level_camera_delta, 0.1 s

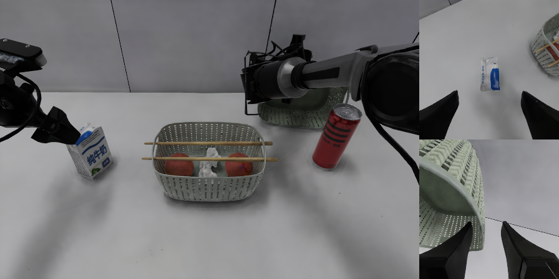R 226 284 558, 62 23 75, 2 -96 27, 39. L -266 293 340, 24 87 43, 88 0 -48, 85. Camera 446, 1 68 73, 100 -2 0

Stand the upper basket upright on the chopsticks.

R504504511499498500501 L500500500500500500499
